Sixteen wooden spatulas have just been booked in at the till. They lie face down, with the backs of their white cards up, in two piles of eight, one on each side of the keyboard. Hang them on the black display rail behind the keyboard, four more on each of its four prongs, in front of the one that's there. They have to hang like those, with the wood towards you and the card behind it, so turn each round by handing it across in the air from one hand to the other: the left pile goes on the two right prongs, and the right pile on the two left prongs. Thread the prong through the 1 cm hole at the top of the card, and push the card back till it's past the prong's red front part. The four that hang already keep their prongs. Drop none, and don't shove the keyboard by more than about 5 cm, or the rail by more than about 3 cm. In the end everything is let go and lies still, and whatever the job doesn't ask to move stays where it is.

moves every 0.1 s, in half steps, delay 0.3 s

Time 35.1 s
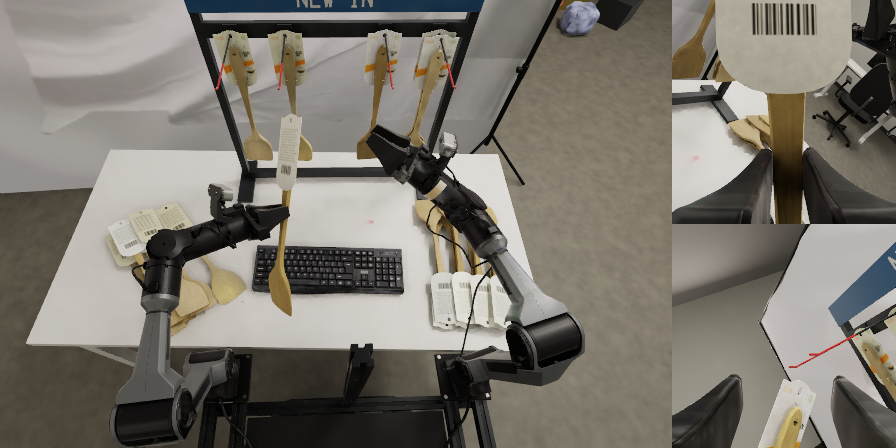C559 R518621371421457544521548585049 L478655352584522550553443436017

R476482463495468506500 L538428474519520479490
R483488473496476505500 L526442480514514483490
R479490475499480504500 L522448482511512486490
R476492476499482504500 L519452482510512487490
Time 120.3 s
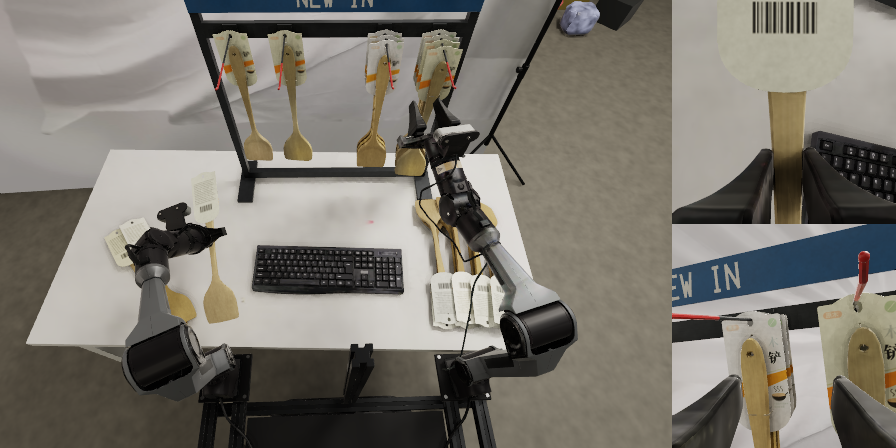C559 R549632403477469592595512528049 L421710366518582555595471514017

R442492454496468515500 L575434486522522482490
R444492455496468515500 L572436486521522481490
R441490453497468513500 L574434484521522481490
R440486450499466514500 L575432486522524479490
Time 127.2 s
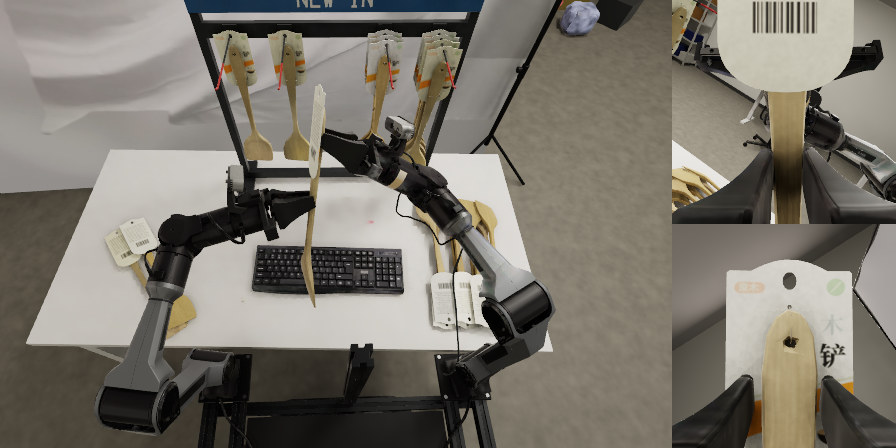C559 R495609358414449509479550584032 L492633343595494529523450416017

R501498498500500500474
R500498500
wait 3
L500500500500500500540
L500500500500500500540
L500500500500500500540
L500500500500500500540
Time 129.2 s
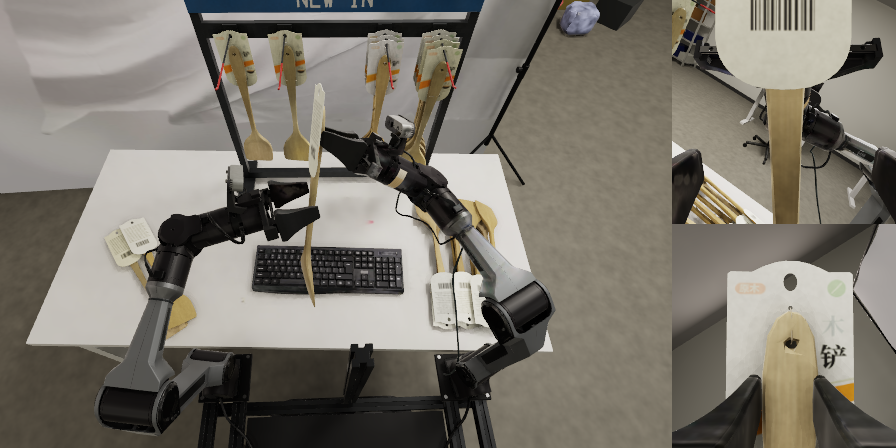C559 R495609358415449510480550584027 L492633343595494529523451416099

R521524519508530496490 L453544534488476511500
R521522519508534496490 L450552537486474514500
R519520515508532496490 L454552532486476514500
R519524515509534495490 L451556533485476516500
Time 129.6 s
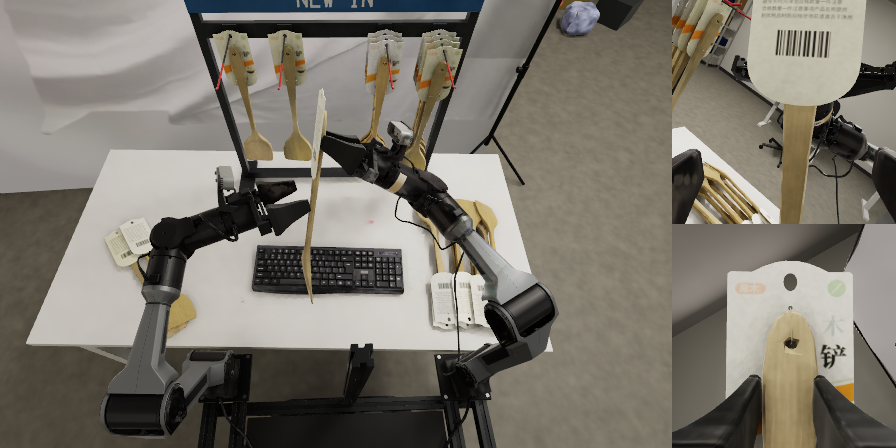C559 R496614361414451517489549586027 L486636348592498539532446422099

R518530512509534495490 L446558536485474516500
R517528511509530495490 L448554533486476514500
R520530511511532493490 L445554533485476516500
R521532509511532493490 L440556534483474518500
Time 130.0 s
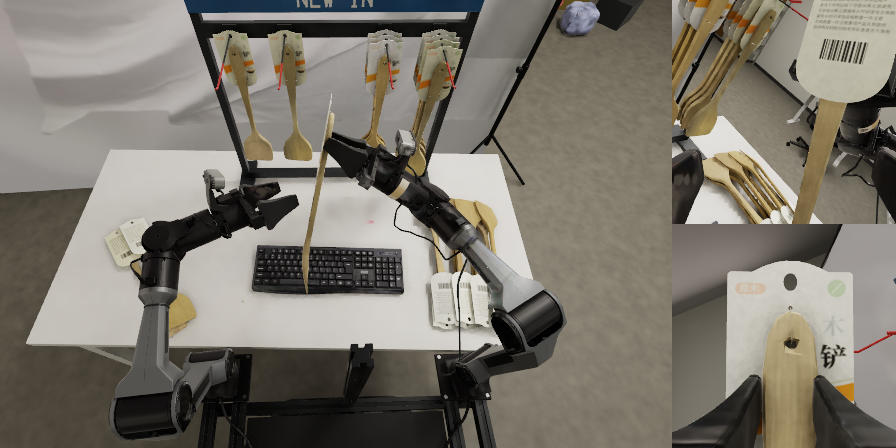C559 R499619365417454530507546589027 L478644354586507551545443431099

R521530506511530493490 L441554532485476516500
R524528509511532493490 L437556531482476516500
R527526511511534493490 L431560535479474517500
R528524510509532495490 L434558532480476515500
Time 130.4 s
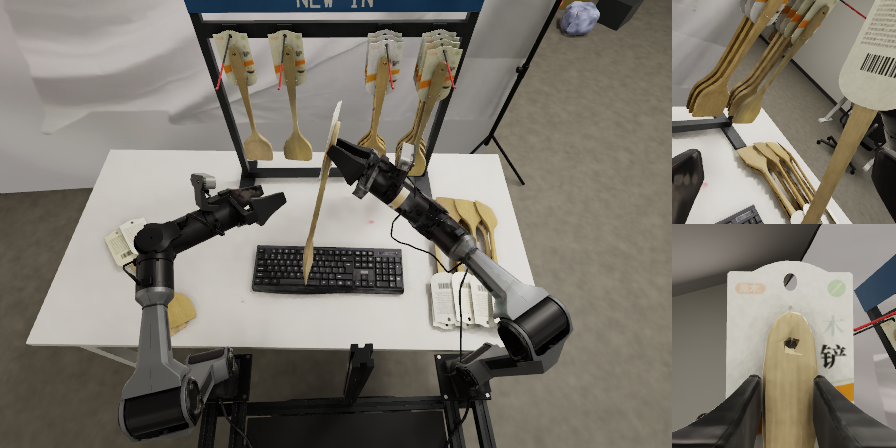C559 R501626367421456542524541588027 L470651359578518560557442442099

R530522511508532493490 L428556530480476515500
R531520512508532493490 L422552530481476518500
R530516511508532493490 L425550527482478516500
R531514512508532493490 L423546523481478518500
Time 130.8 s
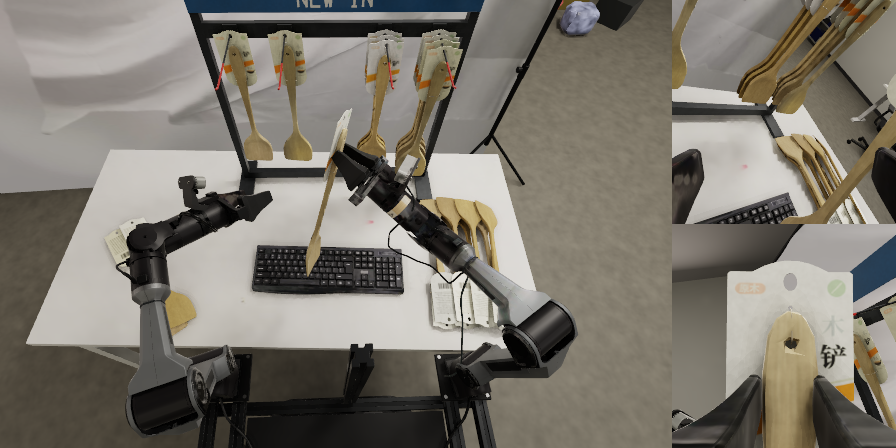C559 R504632370427458554541536584027 L460659363569529567568441456099

R532512515509532492490 L420542521481478518500
R532508515508532493490 L421540519481478518500
R532504515508532493490 L419540518479478517500
R532502515507532491490 L415540517479478517500
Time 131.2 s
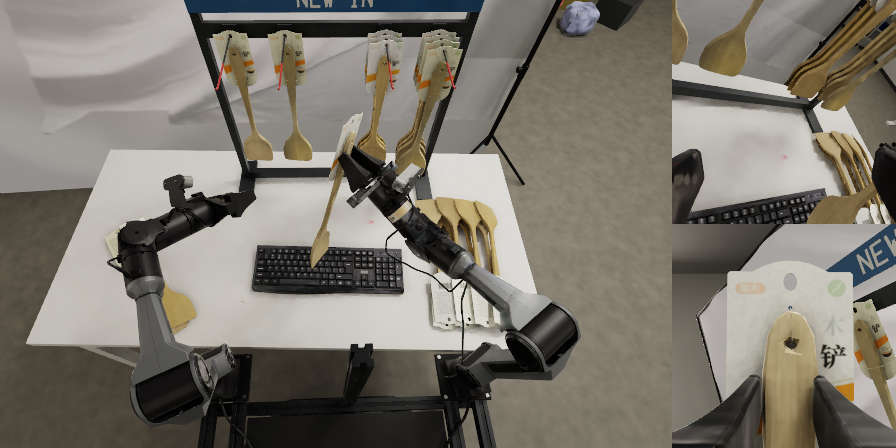C559 R508636373434460563555532578027 L449665367559540570576443469099

R530500514507532491490 L416538515479480517500
R527496514506532489490 L415538514479480517500
R527494514506532489490 L414538511479480517500
R524492514507532491490 L416536510479480517500
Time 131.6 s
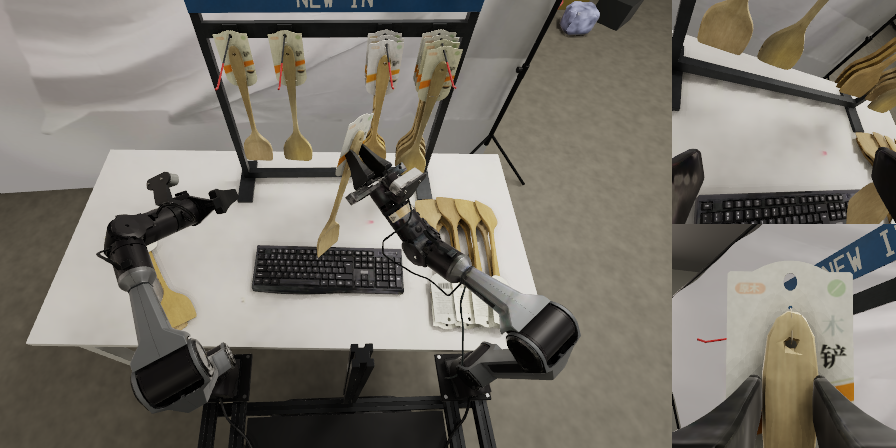C559 R512638377445461574570526566027 L435672371546553571584447486099

R524484514509532489490 L413536507479480517500
R523478516510532490490 L409534509478480518500
R523478516510532490490 L410534507478480518500
R524478514510534490490 L410534507478480518500
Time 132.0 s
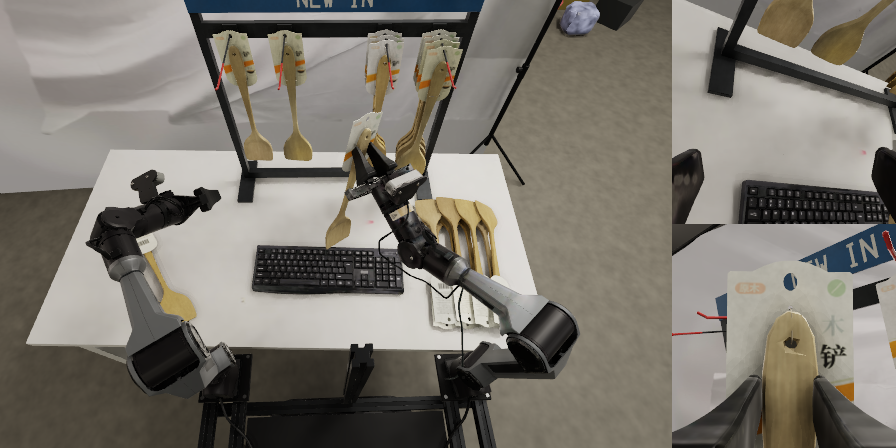C559 R516639379455463582582520554027 L423678373535564569588452500099

R524478514509534489490 L408536506479480517500
R526478516509534489490 L408534506479480517500
R529480515509534489490 L408536506479478517500
R530482514509536489490 L405534506478478518500
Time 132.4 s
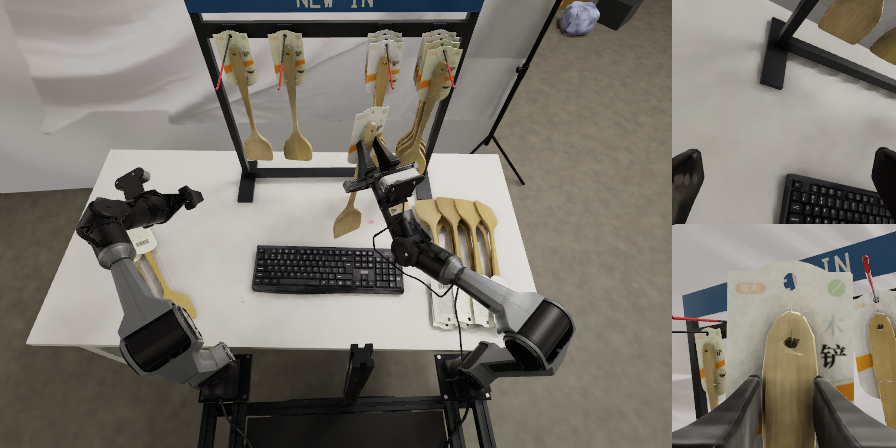C559 R519637382467463587591513540027 L410684374523574563590460515099

R530484511507534491490 L405534506479478519500
R531484512505536491490 L404532505481478521500
R533486513505536491490 L404532505481478521500
R536488513505536491490 L404530505484478520500
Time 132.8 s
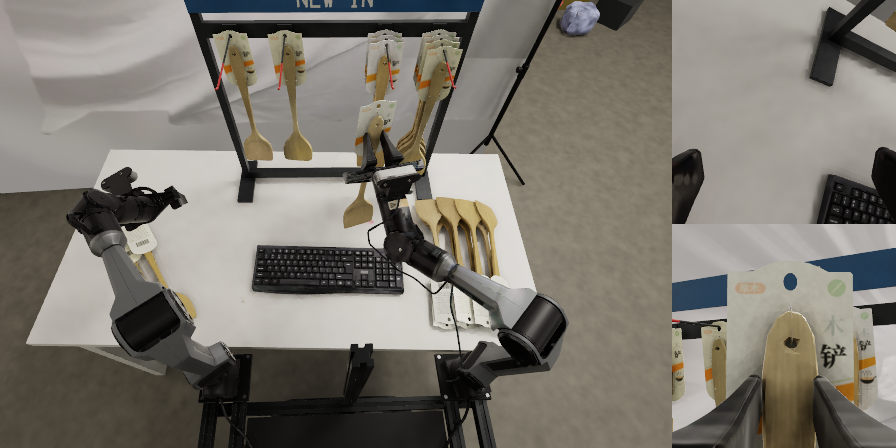C559 R522636385480463590597506524027 L397690375512583554591468528099

R529490515503528492490 L401530506483478522500
R523490516504520495490 L401530506483478522500
R518492517504514495490 L407526505484480520500
R511492512505510497490 L429516502489484517500
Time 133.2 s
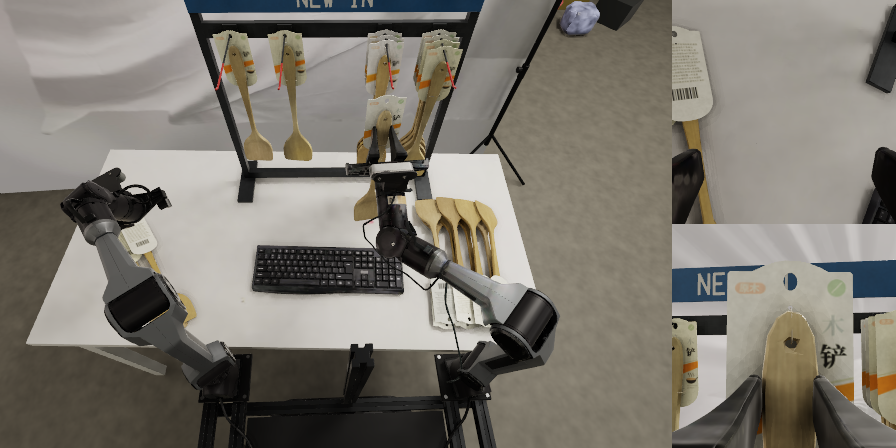C559 R527635388494463593600501507027 L384697376500590545589479541099

R514492511504510498490 L438510501492486517500
R513490510504508498490 L445506502493488515500
R511490509504508498490 L446506503493490515500
R512490507504506498490 L452504503494490513500
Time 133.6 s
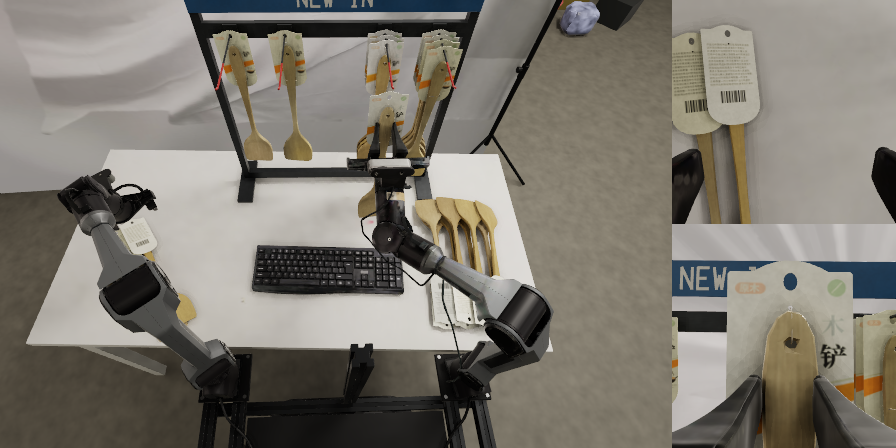C559 R528635390498463593600500502027 L372702377491593535586490550099

R511492506504506498490 L457504499496492512500
R511492506504506498490 L463500499497494510500
R508492503504506498490 L466500498497494510500
R508492503504504498490 L467498499497494510500
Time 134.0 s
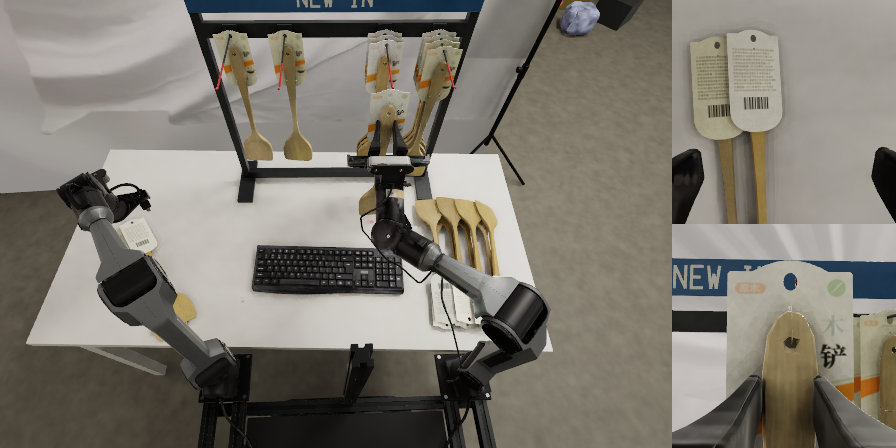C559 R529635391500463593600500500027 L366704378485594531584495554099

R509490505506504499490 L467498499497494510500
R510490503506506499490 L470498499497494510500
R507490501506504499490 L477496497497496508500
R506488499504504498490 L482496496498498506500
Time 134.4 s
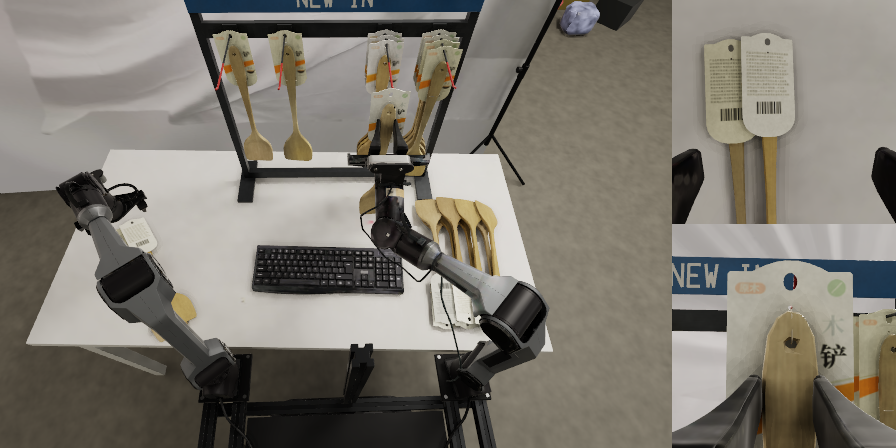C559 R529635392501463593600499499027 L363706378482594528582498557099

R506488499 L487494497
R506488499 L488494496
R506492499 L488494496
R504496498 L488492496
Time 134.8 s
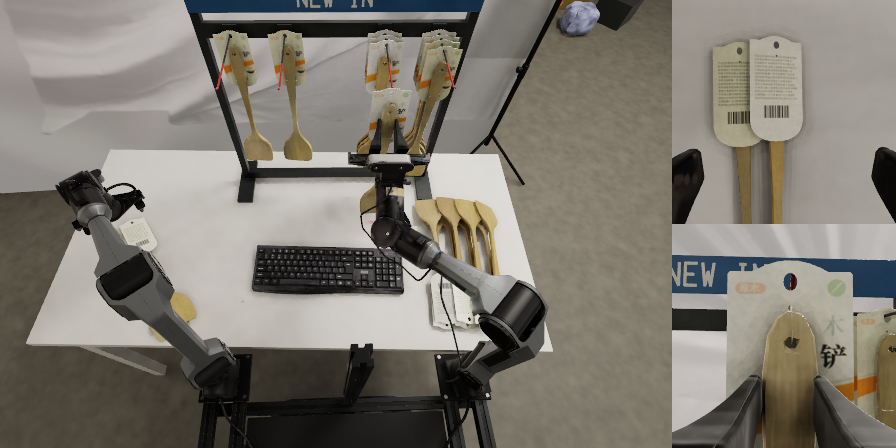C559 R529635393501462593600500498027 L361706378481594527581500558099

L490494497
L494494498
L496496499
hold
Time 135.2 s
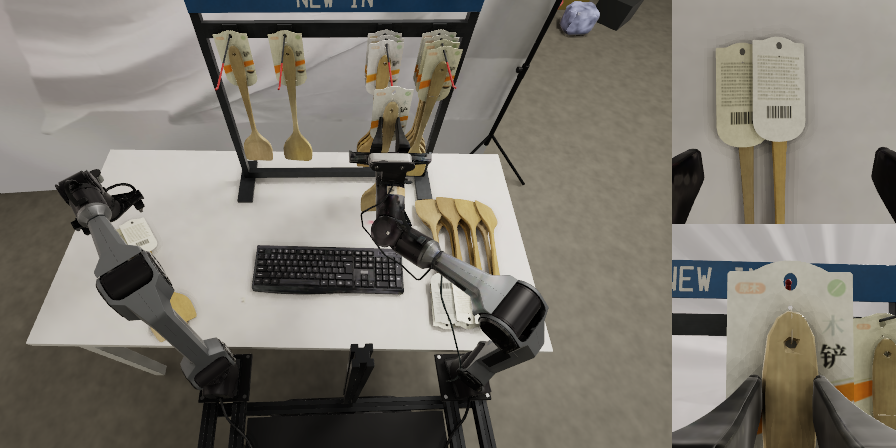C559 R530634393503461592600500497027 L360706378480594526581501558099

hold
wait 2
R499502504 L507526491495500503460
R499502507 L516554480489500507460
R500502510 L521562476488498508460
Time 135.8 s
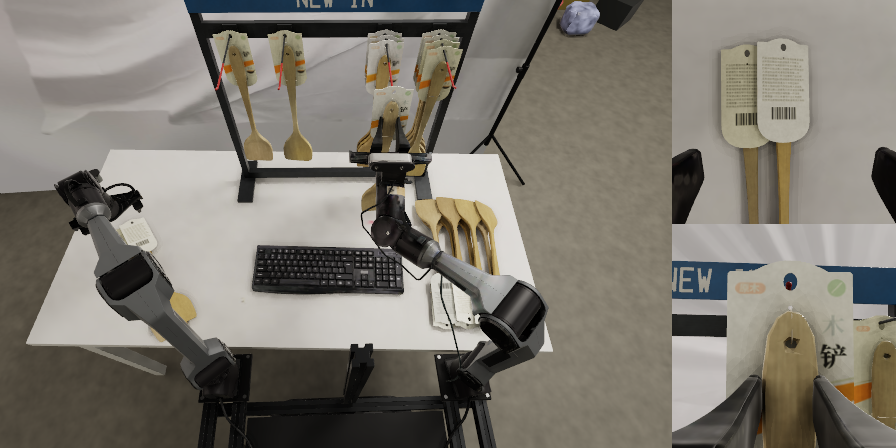C559 R530634392503461592600499497027 L360706378479594526581502558099

R500502510502502501490 L525570479488500508479
R498500509 L523570480488500508492
R498500506 L521564483490500510500
R499498504 L518568484491500508500
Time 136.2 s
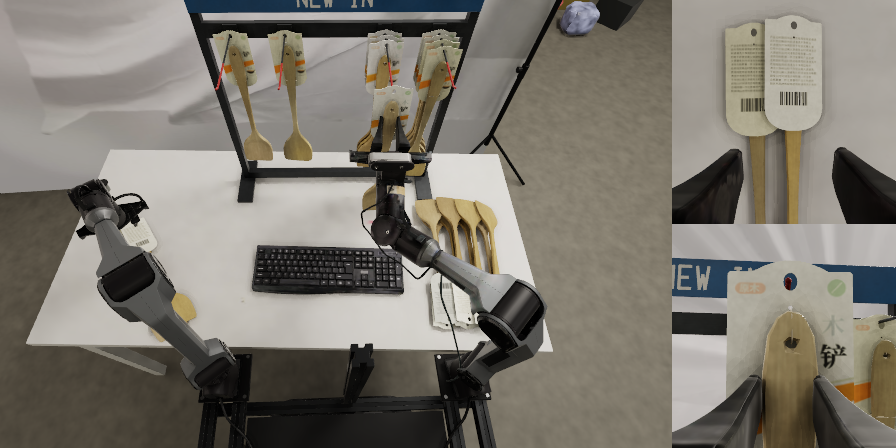C559 R530634393503461592600498496027 L361714374476595520581508559049

R499498507 L517574485492502507500
R499500507 L514568488495502506500
R499500507 L513574490496502505500
R499502507499500502490 L509578492495500503500
